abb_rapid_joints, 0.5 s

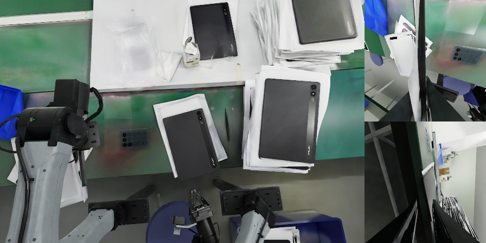R joints 126 134 44 -63 66 76, 44 -30 -6, 95 25 -17, 21 -13 97, 30. L joints -3 82 77 -86 -22 -10, 232 281 186, 1 37 -93, 12 -92 -36, 7. Camera 145 1 766, 20 -2 -98, -8 -100 0
T_ROB_R: MoveAbsJ [126.4,134.2,43.9,-63.4,66.4,76.1], vmax, fine, tool0;
T_ROB_R: g_MoveTo 30.1;
T_ROB_L: MoveAbsJ [-2.9,81.6,77.4,-86.2,-21.6,-10.0], vmax, fine, tool0;
T_ROB_L: g_MoveTo 6.8;

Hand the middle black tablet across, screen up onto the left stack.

T_ROB_R: MoveAbsJ [126.5,139.2,43.2,-63.6,60.9,73.6], vmax, fine, tool0;
T_ROB_R: g_MoveTo 29.5;
T_ROB_L: MoveAbsJ [-0.8,77.7,58.7,-72.0,-52.3,-8.9], vmax, fine, tool0;
T_ROB_L: g_MoveTo 0.0;
